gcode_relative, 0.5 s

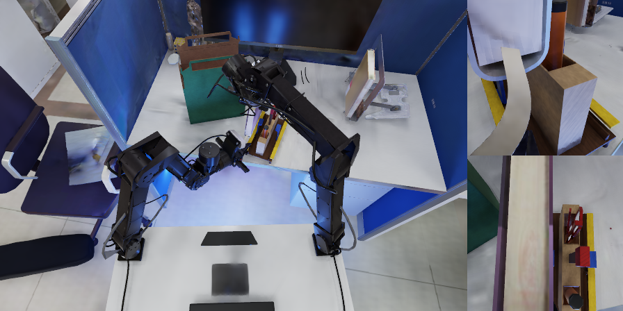R 392 -99 240, 55 -21 -81, -39 -92 -3, 18. L 335 -74 69, 60 -79 -16, -80 -60 1, 0. Camera -164 0 858, 50 -2 -86, -3 -100 1

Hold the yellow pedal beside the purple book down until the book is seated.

T1 G91 G1 X0.1 Y-0.1 Z-0.2 A0.1 B0.0 C-0.1 S0.3
T2 G91 G1 X-0.2 Y-0.5 Z-0.8 A0.2 B0.3 C-0.3 S0.2
